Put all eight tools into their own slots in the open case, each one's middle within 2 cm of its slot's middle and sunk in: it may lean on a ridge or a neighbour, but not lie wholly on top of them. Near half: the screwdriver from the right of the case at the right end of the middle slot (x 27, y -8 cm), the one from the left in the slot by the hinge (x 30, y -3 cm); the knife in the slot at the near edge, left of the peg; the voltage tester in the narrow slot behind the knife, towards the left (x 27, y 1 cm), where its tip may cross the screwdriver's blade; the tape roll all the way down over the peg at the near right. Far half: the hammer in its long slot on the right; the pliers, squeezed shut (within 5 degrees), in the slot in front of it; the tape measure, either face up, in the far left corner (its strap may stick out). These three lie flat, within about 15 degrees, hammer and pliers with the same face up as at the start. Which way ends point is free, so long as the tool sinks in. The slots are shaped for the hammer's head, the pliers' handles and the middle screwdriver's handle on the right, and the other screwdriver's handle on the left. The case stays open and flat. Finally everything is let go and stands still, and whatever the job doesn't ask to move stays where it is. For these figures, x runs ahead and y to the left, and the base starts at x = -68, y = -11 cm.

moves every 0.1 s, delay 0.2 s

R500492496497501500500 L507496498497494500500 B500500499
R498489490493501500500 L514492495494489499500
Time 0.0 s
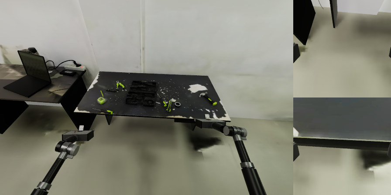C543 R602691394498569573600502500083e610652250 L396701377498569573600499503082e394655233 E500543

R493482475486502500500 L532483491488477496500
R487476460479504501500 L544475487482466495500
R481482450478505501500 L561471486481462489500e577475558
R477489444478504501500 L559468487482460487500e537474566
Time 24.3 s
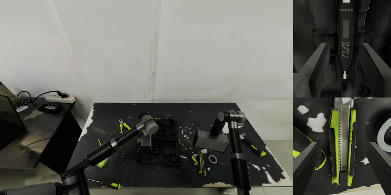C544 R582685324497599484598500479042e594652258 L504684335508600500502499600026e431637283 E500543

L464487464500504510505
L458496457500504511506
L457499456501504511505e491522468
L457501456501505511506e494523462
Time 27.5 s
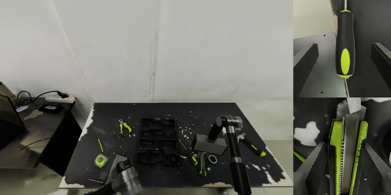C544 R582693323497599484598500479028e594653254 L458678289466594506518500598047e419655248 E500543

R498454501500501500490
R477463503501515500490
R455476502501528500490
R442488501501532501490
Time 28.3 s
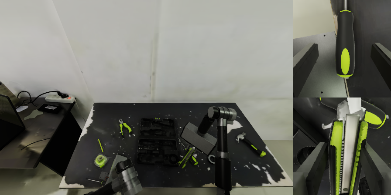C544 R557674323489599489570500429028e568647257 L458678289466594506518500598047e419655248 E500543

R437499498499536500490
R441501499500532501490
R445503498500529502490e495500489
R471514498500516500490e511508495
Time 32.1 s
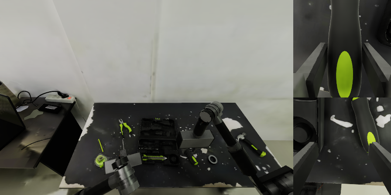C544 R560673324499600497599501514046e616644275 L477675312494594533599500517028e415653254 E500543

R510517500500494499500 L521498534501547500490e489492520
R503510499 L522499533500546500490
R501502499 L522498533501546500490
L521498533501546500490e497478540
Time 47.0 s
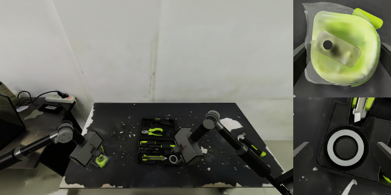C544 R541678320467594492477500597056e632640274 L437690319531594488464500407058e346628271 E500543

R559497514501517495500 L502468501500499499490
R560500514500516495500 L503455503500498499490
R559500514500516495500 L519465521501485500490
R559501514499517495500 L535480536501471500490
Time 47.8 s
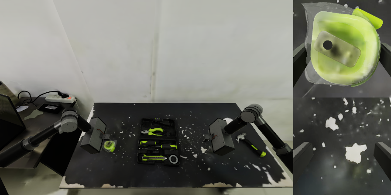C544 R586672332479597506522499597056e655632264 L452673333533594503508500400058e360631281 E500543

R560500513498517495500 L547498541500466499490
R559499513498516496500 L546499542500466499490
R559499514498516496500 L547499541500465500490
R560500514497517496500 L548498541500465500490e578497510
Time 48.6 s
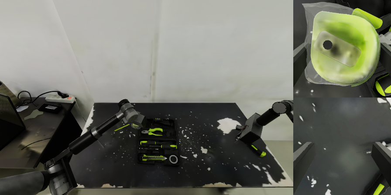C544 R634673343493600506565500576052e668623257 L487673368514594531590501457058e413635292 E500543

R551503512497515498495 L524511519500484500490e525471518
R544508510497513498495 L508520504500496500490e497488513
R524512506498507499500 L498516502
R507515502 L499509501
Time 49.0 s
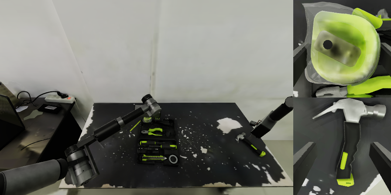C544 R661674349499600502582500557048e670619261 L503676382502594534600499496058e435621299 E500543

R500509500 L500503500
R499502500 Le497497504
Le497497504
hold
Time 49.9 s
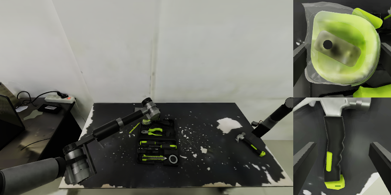C544 R665679350500600501585499553047e669619262 L503681382501594534600500497058e433621301 E500543

R495528498500498500500 L499513499
R497525497 L500507499500500500514
R499519498 L500501499500500500511
R499510499499500500466 Le497496504
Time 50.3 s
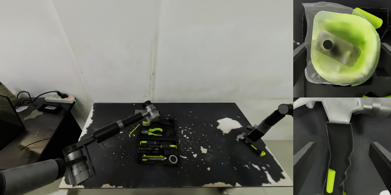C544 R663687350501600502583498556047e668621260 L502685382501594534600500497058e433622300 E500543

R499502500499500500466 Le498496504
R500499501500500500487
R500500500500500500487
R499500500500500500487
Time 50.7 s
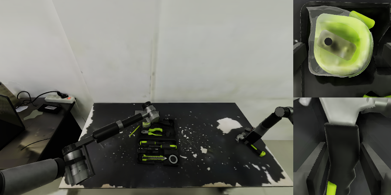C544 R663692349501600501583499556027e667623260 L502686381501594534600500497069e432621301 E500543

L500493500
L500486500
L501469501
L501456501
R500492500 L493453498
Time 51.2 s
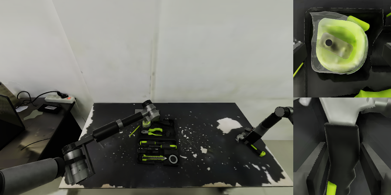C544 R663692349501600501583499556027e667623260 L503683382501594535600500497069e432621301 E500543

R500484500 L485455494
R499468500 L468477485
R500453501 L451499478
R480461506501512500490 L446508475499500500507e451528484
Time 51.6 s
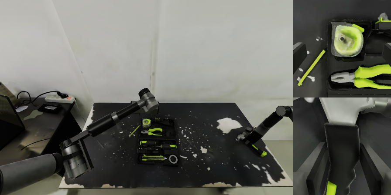C544 R663688348501600500583499556027e667622260 L498663379501594535600500497069e427620303 E500543

R459473510501523500490 L446507475500500500507
R446487512501527501490 L445507475500500501505
R440497514501530501490 L444509474
R437500513500530501490 L450507476e464523470
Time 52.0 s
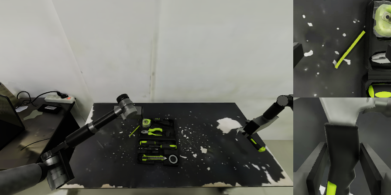C544 R654675350501600500592499540027e666621264 L478664370502594535600499497075e410629298 E500543

R437500513500530501490 L453506478e469520468
R436499513501530500490e450521524 L467505484
R437499513501530500490e447519522 L480504490
R435500513500530502490 L492502496
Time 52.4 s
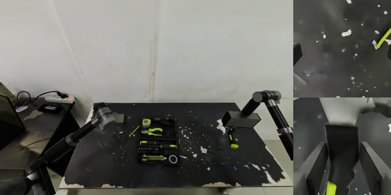C544 R626674356501600500599499486027e648630275 L454667359500594534600501497078e393639287 E500543

R435499513500530502490 L498500499
R435499513501530501490
R435499512500530500490
R436499512500530501490
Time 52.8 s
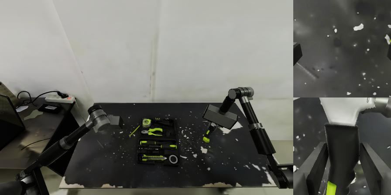C544 R600674361501600501580500441027e626636284 L451668357500594534600501497078e389640284 E500543

R436498512501530501490
R436498511500530501490 Le503503496
R437498511500530501490 Le504503496
R437499511500530501490
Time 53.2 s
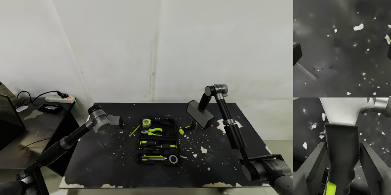C544 R573674366501600500543500410027e602636290 L451668357500594534600501497078e389640284 E500543

R437499511500530501490e442484507
R442500510500527500490e449483505
R447503509500524501490
R468512505500514501490
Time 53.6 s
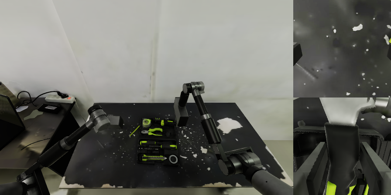C544 R547675371501600500497500400027e580631293 L451668357500594534600501497078e390640283 E500543

R490521501500503500490
R499516499
R500509499
R500504500e506500503
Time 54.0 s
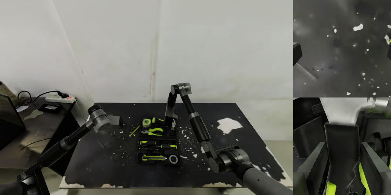C544 R536680373500600501480501402027e570628294 L451668357500594534600501497078e390640283 E500543

Re506499504
R502499501
hold
hold
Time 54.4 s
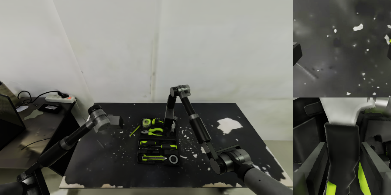C544 R536682373500600501480501402027e572629294 L451668357500594534600501497078e390640283 E500543

hold
R501501501
R502503503500501500490
R501502502
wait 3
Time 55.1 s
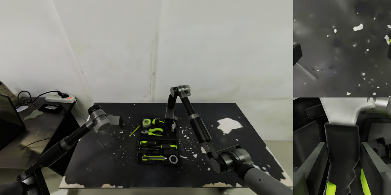C544 R537683373500600501479501402027e572629294 L451668357500594534600501497078e390640283 E500543

R501505500
R501509500
R501511499
R500511499
R500506500499500500514
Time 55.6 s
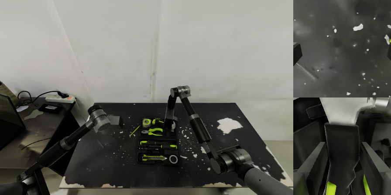C544 R537685374500600501478501402027e572629294 L451668357500594534600501497078e390640283 E500543

R500501500499500500511e505499503
Re505500502
hold
hold
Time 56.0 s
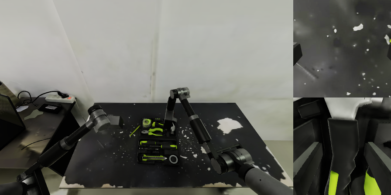C544 R536687373500600500478500402038e573629294 L451668357500594534600501497078e390640283 E500543

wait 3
R501492500
R500484499
R500467500
R500453501
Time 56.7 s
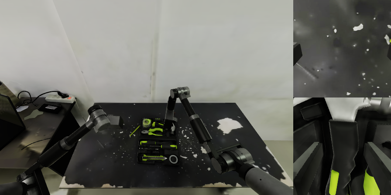C544 R537685373500600500479500402038e573629295 L451668357500594534600501497078e390640283 E500543

R509452501501500500504
R517454500
R538477496501500500514
R556500493501500500514
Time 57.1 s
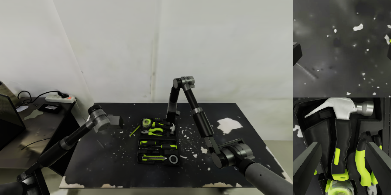C544 R539667373500600500478500402040e575626298 L451668357500594534600501497078e390640283 E500543

R562509491500501500516
R564511490499501500513
R560508491500500500514
R556507491500500500512
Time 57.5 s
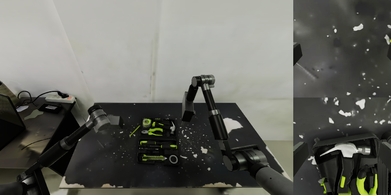C544 R562665370500600501479501402066e588631296 L451668357500594534600501497078e390640283 E500543

R538505494500501500507
R525504497
R511502498
R503500499
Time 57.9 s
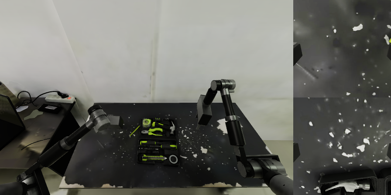C544 R582667367499600501478501402082e601635291 L451668357500594534600501497078e390640283 E500543

hold
hold
R492500501500499500500
R484501501500498500500
R467501501500496500487
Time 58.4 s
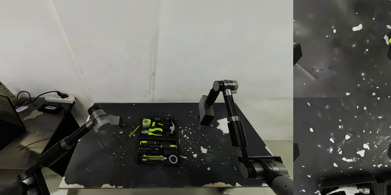C544 R583668367500600501478501402082e601636291 L451668357500594534600501497078e390640283 E500543

R453502502500494500487
R444503503500493500485
R440503503499493500487
R437502502499492500485
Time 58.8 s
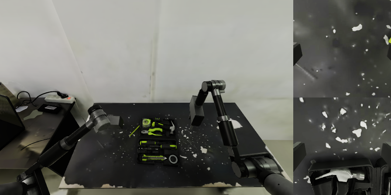C544 R567669367500600501485501401065e593635292 L451668357500594534600501497078e390640283 E500543

R438501503500492500488
R437502502500492500485
R437503502500492500487
R449508502500494500490
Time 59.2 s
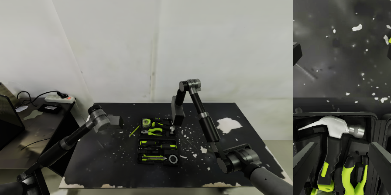C544 R541670369500600501496501400041e578630295 L451668357500594534600501497078e390640283 E500543

R459513501500495500493
R479518500
R495522499
R500516498
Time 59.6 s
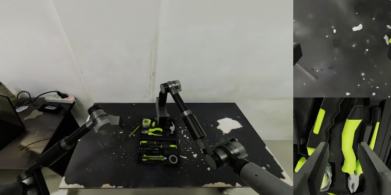C544 R521675370500600501505501400026e567624296 L451668357500594534600501497078e390640283 E500543

R500509499
R500504500e506499503
Re506499504
hold
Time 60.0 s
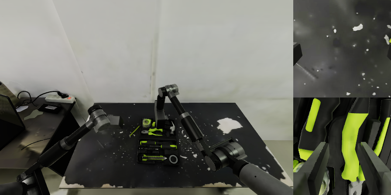C544 R520681370500600501505501400026e566625295 L451668357500594534600501497078e390640283 E500543

hold
hold
R501500499504501501500
R501500498508501501500
R500502496511501500500
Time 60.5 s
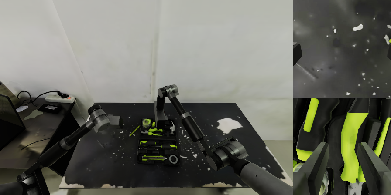C544 R520681370500600502505502400026e568626295 L451668357500594534600501497078e390640283 E500543

R501503494513502500500
R501503494513502501500e518523478
R501505494513502501500e519521479
R502507497509501500500
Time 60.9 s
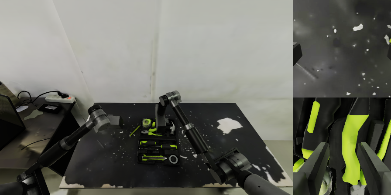C544 R521681369499598519502519402026e572635287 L451668357500594534600501497078e390640283 E500543

R501511499504500500500
R500510501
R500509503
R500505501500500500482
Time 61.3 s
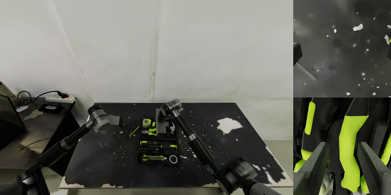C544 R521684368498595531501531405026e577640281 L451668357500594534600501497078e390640283 E500543

R500501500500500500482
R502505496
hold
hold
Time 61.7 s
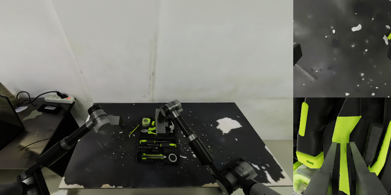C544 R520685369498595532501532405006e577641281 L451668357500594534600501497078e390640283 E500543

hold
hold
hold
R500500499497500500500
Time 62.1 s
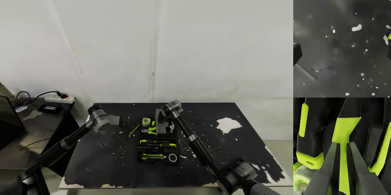C544 R521685369498595532501532405006e577640281 L451668357500594534600501497078e390640283 E500543

R500499499493501500500
R500499501492501500500e498487519
R500498501492500500500e499486519
R501498501492500499500
R500498501492500500500
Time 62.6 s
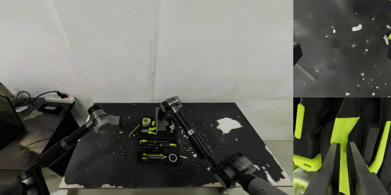C544 R521685369498597523500523403006e576637286 L451668357500594534600501497078e390640283 E500543

R500498500491500500500
R500498500491500500500
R500498501493500500500
R500499501493500500500
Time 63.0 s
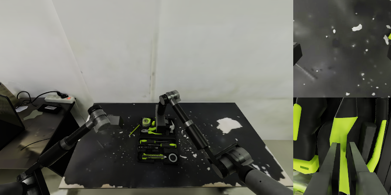C544 R521685369499600509500509400006e574631292 L451668357500594534600501497078e390640283 E500543

R500499500496500500500e501491510
Re504497505
hold
hold
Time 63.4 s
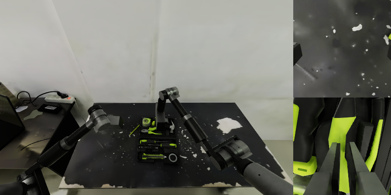C544 R521685369499600501500501400006e572627297 L451668357500594534600501497078e390640283 E500543

hold
R500497501500500500508
R499494501500499500508
R498496504500498500516
R497498506500497500515
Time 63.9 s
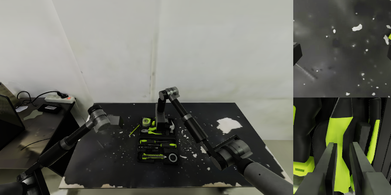C544 R521685368499600500500500400012e573627297 L451668357500594534600501497078e390640283 E500543

R498502504
R499506501
R500507500
R500507499
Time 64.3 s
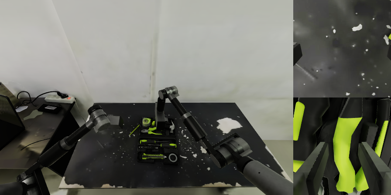C544 R521685370499600500503500400027e572625298 L451668357500594534600501497078e390640283 E500543

R500503499
hold
hold
hold
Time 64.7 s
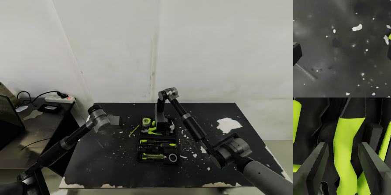C544 R521687370499600501503501400027e572626298 L451668357500594534600501497078e390640283 E500543

R500500500500500500480
R500500501500500500480
R500499500500500500488
R500499500500500500488
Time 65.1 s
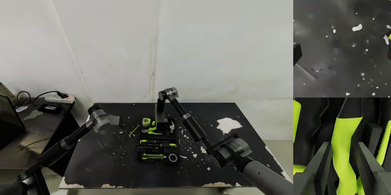C544 R521687370499600500503500400021e572626298 L451668357500594534600501497078e390640283 E500543

R500500501500500500488
hold
hold
R501499499
R502499499500501499490
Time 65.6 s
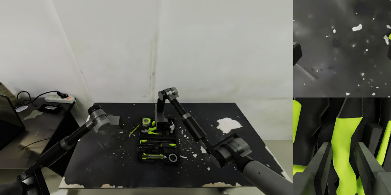C544 R521687370499600500503500400021e572625298 L451668357500594534600501497078e390640283 E500543

R503499499500502499490
R503499499
hold
hold
hold
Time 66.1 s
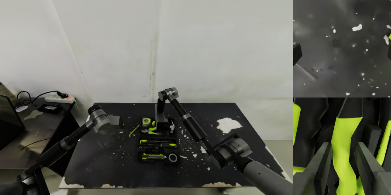C544 R521687370500600501501501400021e572626298 L451668357500594534600501497078e390640283 E500543

hold
R500499499497501501490
R500499500493502501490
R500498501489502502490
R499496501487502503490
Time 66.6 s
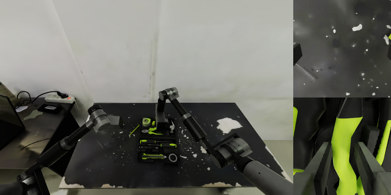C544 R522687369499600497500497400021e572624299 L451668357500594534600501497078e390640283 E500543

R498495501487502503490
R500496500487502502490
R500495502491501502490
R499495503494500502490
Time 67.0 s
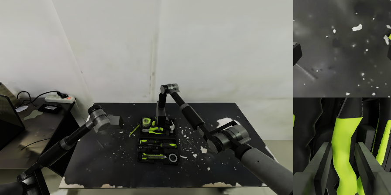C544 R522687369496597478498478402021e568612307 L451668357500594534600501497078e390640283 E500543

R499497502
R499496502
hold
hold
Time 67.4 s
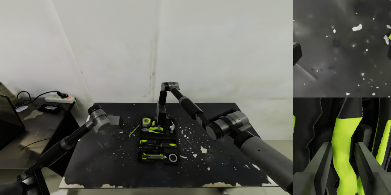C544 R522687369494595470498470405021e565601313 L451668357500594534600501497078e390640283 E500543

R500500499
R500500498
R500500498500500500514
R500500499500500500511
hold
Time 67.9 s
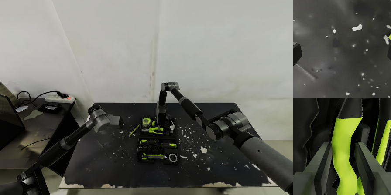C544 R522687369494595470498469405021e565602313 L451668357500594534600501497078e390640283 E500543

hold
hold
hold
hold
